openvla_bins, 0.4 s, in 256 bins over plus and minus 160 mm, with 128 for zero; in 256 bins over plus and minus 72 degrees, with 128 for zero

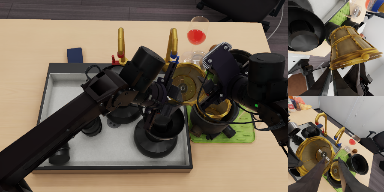R 160 -53 659, -44 -35 83, 76 -64 13, 32. L 89 15 663, 67 17 72, 37 -92 -13, 3. Camera 853, 3 -50 -87

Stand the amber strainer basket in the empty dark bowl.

123 123 138 128 128 128 80 128 128 128 128 128 128 0
